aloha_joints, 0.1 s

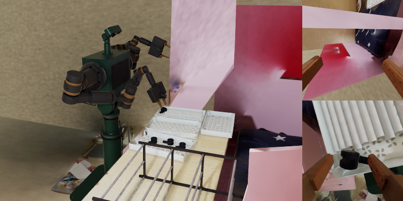R joints 161 -141 2 51 45 -94 -65, 306 205 63, 42 10 -90, -23 -95 -21, 44. L joints 16 -42 73 152 51 63 34, 254 497 373, 94 1 -35, -35 2 -94, 72. Camera 897 -1678 814, -32 88 -34, 94 34 0
[0.282, -0.739, 1.273, 2.658, 0.886, 1.101, 0.592, 1.00, 2.817, -2.457, 0.032, 0.890, 0.789, -1.636, -1.135, 0.61]

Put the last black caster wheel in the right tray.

[0.282, -0.739, 1.273, 2.658, 0.886, 1.101, 0.592, 0.99, 2.790, -2.479, 0.026, 0.849, 0.753, -1.641, -1.158, 0.60]
